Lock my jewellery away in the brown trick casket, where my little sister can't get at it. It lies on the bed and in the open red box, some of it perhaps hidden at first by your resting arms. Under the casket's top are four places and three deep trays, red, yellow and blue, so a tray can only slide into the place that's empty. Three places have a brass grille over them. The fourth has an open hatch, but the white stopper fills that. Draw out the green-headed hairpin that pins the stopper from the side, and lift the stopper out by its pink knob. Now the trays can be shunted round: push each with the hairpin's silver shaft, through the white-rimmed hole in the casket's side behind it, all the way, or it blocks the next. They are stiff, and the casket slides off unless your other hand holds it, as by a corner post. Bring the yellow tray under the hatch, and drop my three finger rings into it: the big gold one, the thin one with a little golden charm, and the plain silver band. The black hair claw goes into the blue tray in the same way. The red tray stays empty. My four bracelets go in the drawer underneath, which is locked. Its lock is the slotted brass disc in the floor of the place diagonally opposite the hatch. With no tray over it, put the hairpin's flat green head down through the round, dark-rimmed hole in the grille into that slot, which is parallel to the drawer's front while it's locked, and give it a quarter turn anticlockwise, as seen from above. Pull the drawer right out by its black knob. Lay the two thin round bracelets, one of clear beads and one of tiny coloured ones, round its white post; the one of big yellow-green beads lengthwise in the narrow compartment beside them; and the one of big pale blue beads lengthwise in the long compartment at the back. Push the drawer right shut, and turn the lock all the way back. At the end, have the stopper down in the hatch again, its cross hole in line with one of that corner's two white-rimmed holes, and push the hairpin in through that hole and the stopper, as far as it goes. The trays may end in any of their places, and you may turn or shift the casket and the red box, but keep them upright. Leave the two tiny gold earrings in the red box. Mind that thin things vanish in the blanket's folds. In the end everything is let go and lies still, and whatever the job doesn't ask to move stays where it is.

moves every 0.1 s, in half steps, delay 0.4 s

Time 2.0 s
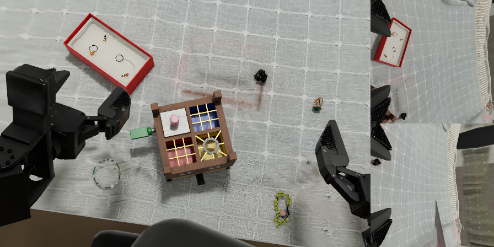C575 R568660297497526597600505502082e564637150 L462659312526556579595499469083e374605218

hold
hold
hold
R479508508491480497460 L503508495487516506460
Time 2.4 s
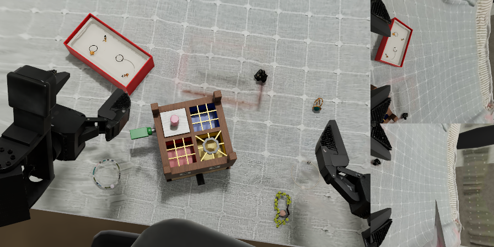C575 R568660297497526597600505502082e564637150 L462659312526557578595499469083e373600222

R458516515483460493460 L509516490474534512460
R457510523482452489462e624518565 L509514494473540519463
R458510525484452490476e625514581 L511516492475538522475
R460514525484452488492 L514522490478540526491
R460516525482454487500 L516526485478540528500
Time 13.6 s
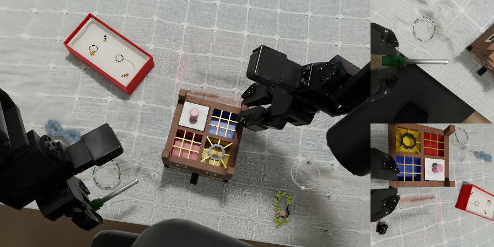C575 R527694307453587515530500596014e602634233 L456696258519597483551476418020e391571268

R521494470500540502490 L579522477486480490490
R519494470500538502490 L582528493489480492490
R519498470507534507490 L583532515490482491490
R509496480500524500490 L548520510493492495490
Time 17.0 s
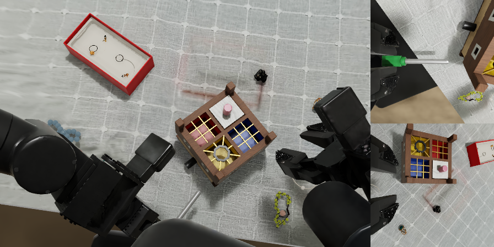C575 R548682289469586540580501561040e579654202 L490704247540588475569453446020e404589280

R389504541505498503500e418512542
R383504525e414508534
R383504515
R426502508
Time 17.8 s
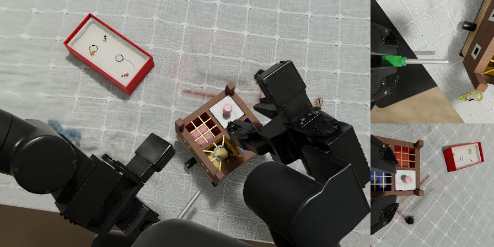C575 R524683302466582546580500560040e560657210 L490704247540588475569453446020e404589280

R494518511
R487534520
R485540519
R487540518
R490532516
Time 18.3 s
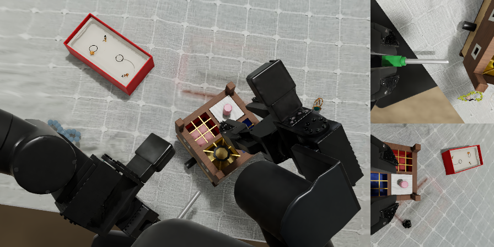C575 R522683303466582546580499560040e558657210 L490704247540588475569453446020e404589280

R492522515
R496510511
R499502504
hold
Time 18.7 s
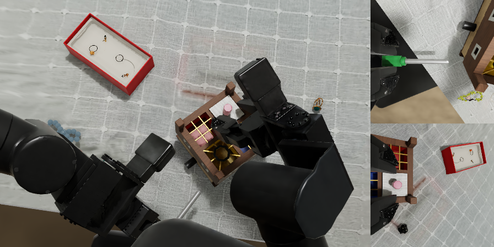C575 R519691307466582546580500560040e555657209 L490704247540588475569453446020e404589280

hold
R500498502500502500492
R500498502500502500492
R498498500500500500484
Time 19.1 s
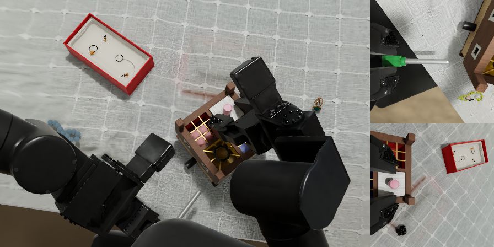C575 R518693308466582546580500560040e555657210 L490704247540588475569453446020e404589280

R496498501500500502484
R498498500500500502484
R500500500500500500484
R500500500500500500487
R500500500500500500489
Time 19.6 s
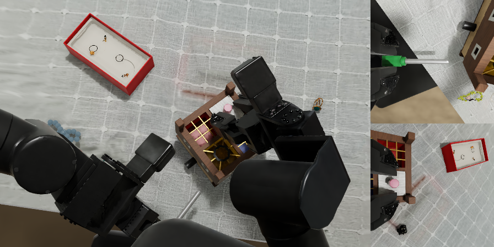C575 R518693308466582546581500559029e555657210 L490704247540588475569453446020e404589280

R500500500500500500490
R500500500500500500494
R500500500500500500494
R500500500500500500494
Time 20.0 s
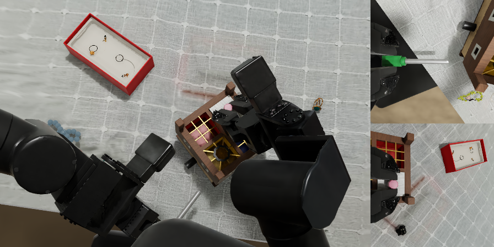C575 R518693308466582546581500559016e555657210 L490704247540588475569453446020e404589280

hold
hold
hold
hold
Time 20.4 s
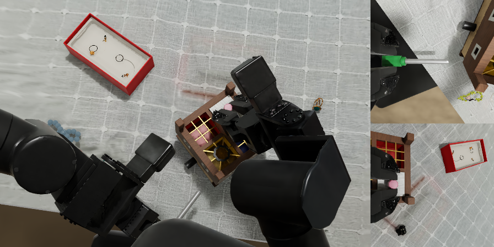C575 R518693308466582546581500559016e555657211 L490704247540588475569453446020e404589280

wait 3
R500478500
R500454500
R496436503
R497434505
R492430503
R496424503507494503490
R497452505507498503490
R496482503
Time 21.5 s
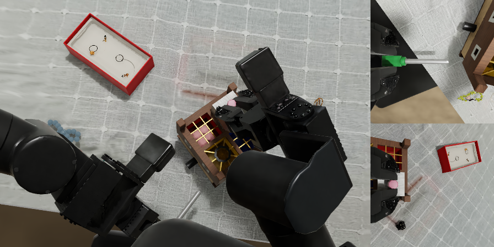C575 R519684308466582546581500559016e557656216 L490704247540588475569453446020e404589280

hold
hold
hold
R495486545500490500490
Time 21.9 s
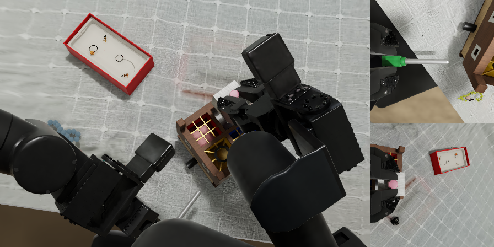C575 R519673308464580548580499560016e556655221 L490704247540588475569453446020e404589280

R495474590500480498490
R506462621501478496490
R506462621501478496490
R506464621502482498490
R503468619502482498490
R501484619502492498490
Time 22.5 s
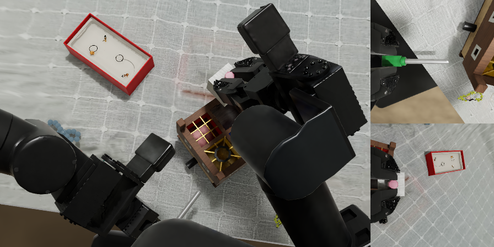C575 R516670319459580543573501569016e557651231 L490704247540588475569453446020e404589280

R501500617
R501550569500512498490
R502592522500520498490
R495622483498522500490
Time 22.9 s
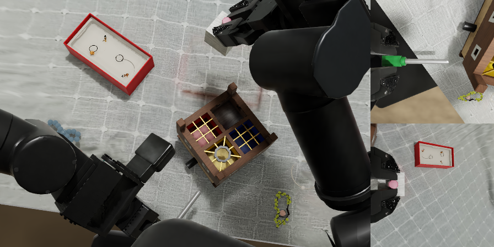C575 R515665342453580537562500578016e560640249 L490704247540588475569453446020e404589280

R498622474498524500490
R496614474498522500490
R498608478500520500490
R502588486500512500490
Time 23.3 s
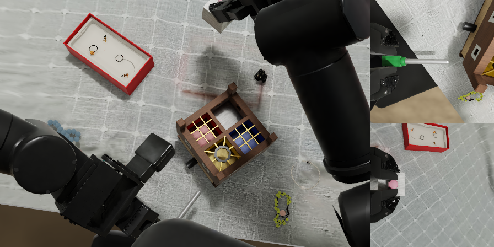C575 R515676354458580542569499572016e561635254 L490704247540588475569453446020e404589280

R502572489
R502544500e516498501
R502530498e521494507
R509512503
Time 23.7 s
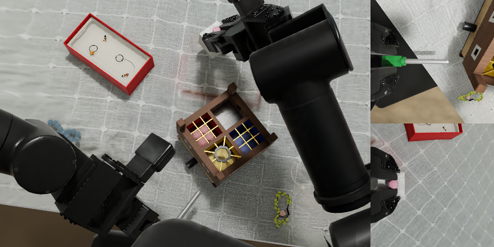C575 R514698351464580548579498561016e560643246 L490704247540588475569453446020e404589280

R505504503
R504504501
R504504499
R504504499
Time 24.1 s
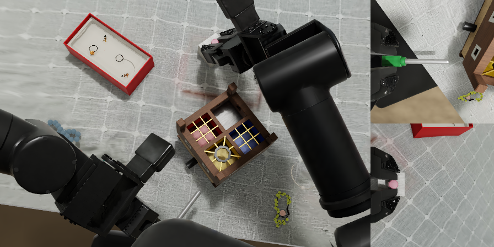C575 R514706350464580548580499560016e562643245 L490704247540588475569453446020e404589280

R504504499
R504504499
R504504499
R504504499
R504504499
R504502499498500500525
R504502497498500500525
R502502498500500500521
R496500499500500500509
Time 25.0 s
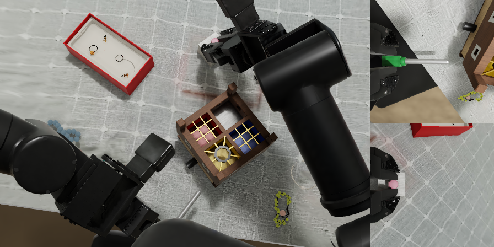C575 R514706350464580548580499560016e563643245 L490704247540588475569453446020e404589280

R498500498
hold
hold
hold
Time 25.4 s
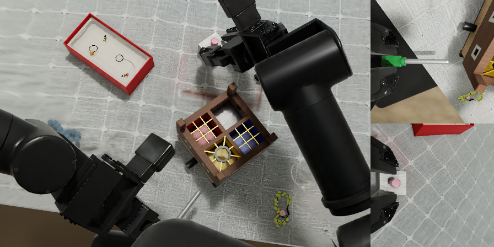C575 R515706350465580548580499560038e563643245 L490704247540588475569453446020e404589280

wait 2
R508466487
R518432475
R514422475502478500500
R508430476500458500500e594456531
R513448482499450496500e600440538
R512458486503446493500
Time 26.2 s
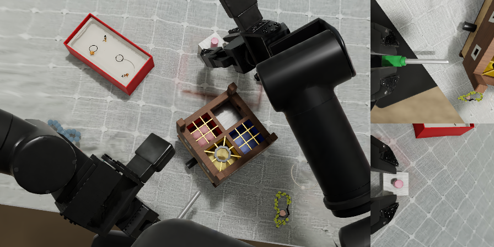C575 R516702348465581547580499560039e566642245 L490704247540588475569453446020e404589280

R510478474501446494500
R515488469499446494500
R515490467499446494500
R517490469501448494500
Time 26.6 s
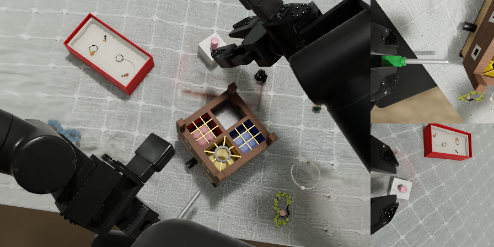C575 R517690342453581535559500581039e581635249 L490704247540588475569453446020e404589280

R517490467501448494500
R517490467501448494500
R517490469501446494500
R517490469499446494500
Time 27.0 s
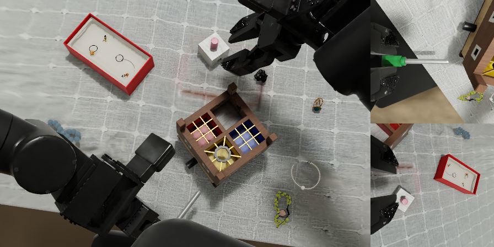C575 R519687335445583514523499597039e591626253 L490704247540588475569453446020e404589280

R516492475501448494500
R513490478501448494500
R513490482501448494500
R512490488501448496500
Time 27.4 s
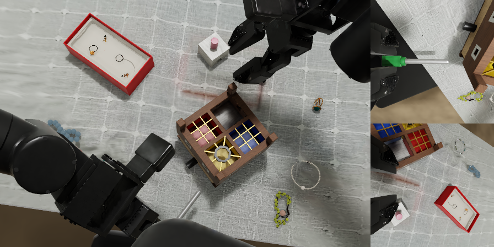C575 R521685327447584492484499599039e593620256 L490704247540588475569453446020e404589280

R510496496502470498500
R507500503502494498500
R505502503
hold
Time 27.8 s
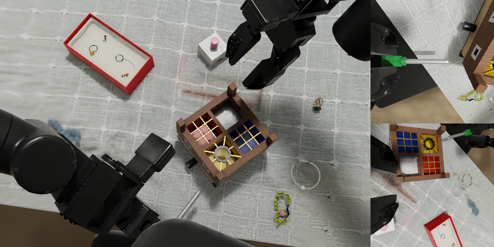C575 R523683321457586473447500585039e589616262 L490704247540588475569453446020e404589280

hold
hold
hold
R492524491
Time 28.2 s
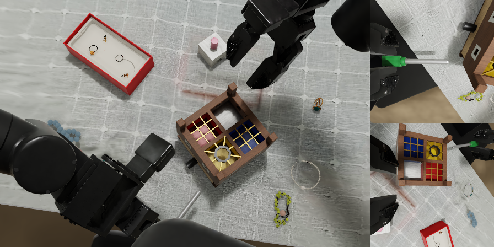C575 R524683321460587470441500581039e586614264 L490704247540588475569453446020e404589280

R485550480500504500500
R479558473
R480552475
R488528486
R497512492
hold
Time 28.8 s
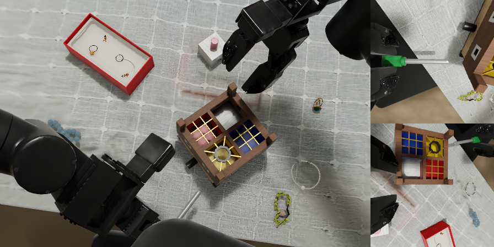C575 R522688320460587472442499581039e585616263 L490704247540588475569453446020e404589280

hold
hold
hold
R500500498500500500461
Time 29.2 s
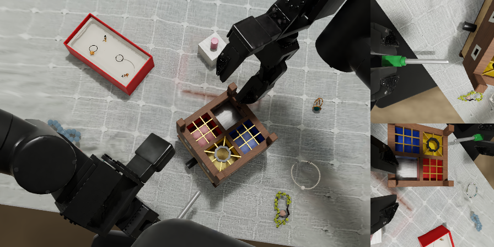C575 R520693318460587471442500582039e584619262 L490704247540588475569453446020e404589280

R500500498500500500461
R500502498500500500470
R500502500500500500488
R500502500500500500487
R500502500500500500487
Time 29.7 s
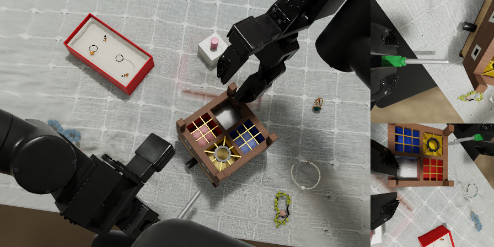C575 R520693317460587471442500581022e584619262 L490704247540588475569453446020e404589280

hold
hold
hold
hold
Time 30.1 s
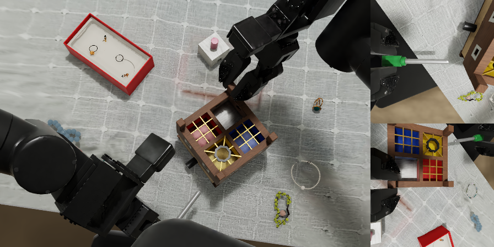C575 R520693317460587471442500581014e585619261 L490704247540588475569453446020e404589280

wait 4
R504496499500504500490
R506492499500510500490
R514492498500520502490
R518494497500526502490
R519494493500532502490
R518494489500536502490
R520494487500538502490
R519494483500538502490
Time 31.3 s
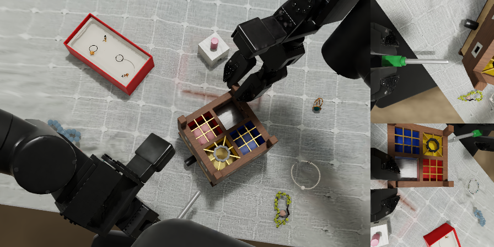C575 R523693317458587475450500587014e590620258 L490704247540588475569453446020e404589280

R517494481500538502490
R517494479500538502490
R515494477500538502490
R516494475500538502490
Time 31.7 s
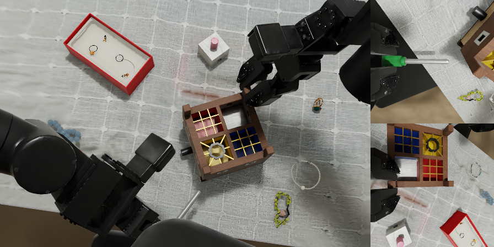C575 R528693316453587488475500597014e600621250 L490704247540588475569453446020e404589280

R514494475500536502490
R512494474500536502490
R510494474500538502490
R512494472500538500490
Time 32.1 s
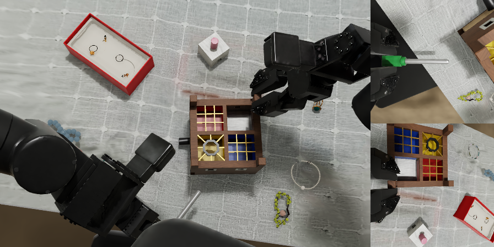C575 R533693312451587502504500600014e607624240 L490704247540588475569453446020e404589280

R509494470500538500490
R507494470500538502490
R505494471502538502490
R503494469502540502490
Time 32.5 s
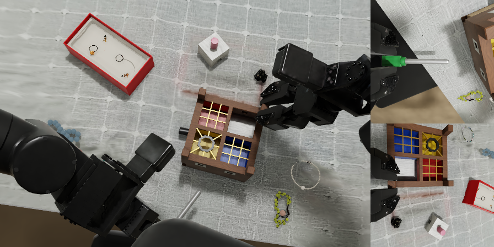C575 R536693307453587515531500595014e610628231 L490704247540588475569453446020e404589280

R499498482500524502490 L518500521
R497500494500506502490 L535500543
L529498538
L510498514
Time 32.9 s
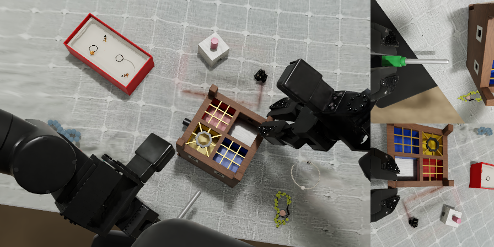C575 R538693301460587528556499583014e607635223 L490704247540588475569453446020e405589280

hold
hold
hold
L509498505500498500490
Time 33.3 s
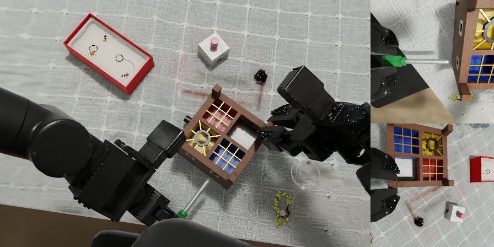C575 R538693299461587531562500579014e604639219 L495704253541588475569453446020e409589282

L517498507500496500490
L519498515
L515500516
L513500518
L513500516
L508500511
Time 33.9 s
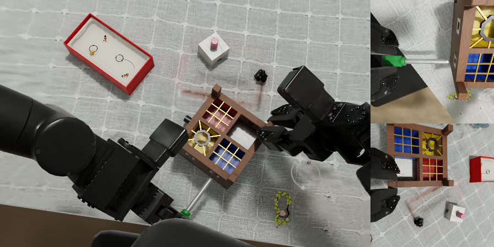C575 R538693300461587531562500579014e604639219 L497704254541588476570453447020e410589283

L505500505
hold
hold
hold
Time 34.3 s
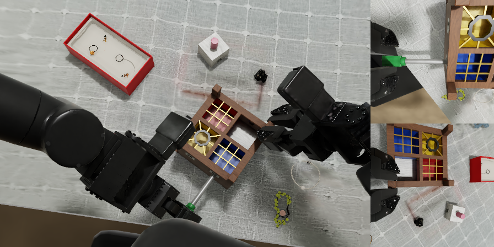C575 R538693300461587531562500579014e604639219 L499704257541588476570453447020e412589284

hold
L515500518
L528500536
L536498547
L542496560
L537496553
L534498547
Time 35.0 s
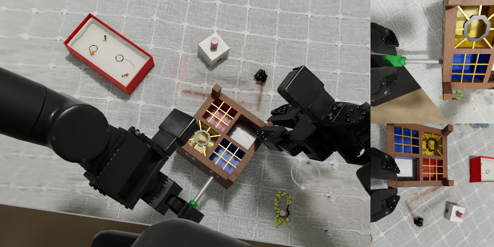C575 R538693300461587531562499579014e604639219 L500705258540588475571453447020e414589285

L529496542
L530496544
R497502496 L522496533
R497502496 L511496518
